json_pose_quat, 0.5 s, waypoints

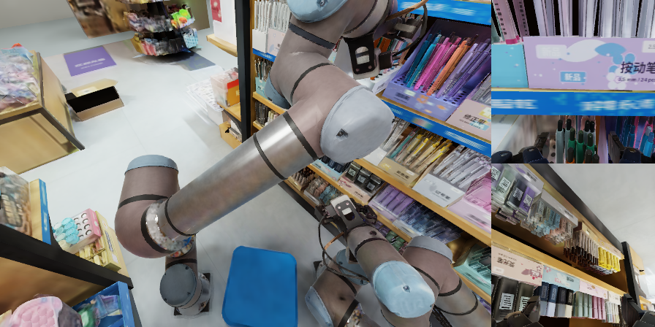R 151 -230 423, 86 -12 -50, 12 99 -5, 88. L 327 -283 834, 52 -79 -34, -84 -55 0, 66. Camera -129 68 966, 65 -4 -76, -9 -100 -3
{"right": {"position": [0.151, -0.230, 0.423], "rotation": [0.498, 0.038, 0.865, -0.050], "gripper": 0.088}, "left": {"position": [0.327, -0.283, 0.834], "rotation": [0.273, 0.720, -0.388, 0.506], "gripper": 0.066}}

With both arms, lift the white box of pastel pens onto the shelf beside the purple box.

{"right": {"rotation": [0.499, 0.038, 0.865, -0.050]}, "left": {"position": [0.340, -0.315, 0.832], "rotation": [0.273, 0.720, -0.388, 0.507], "gripper": 0.026}}
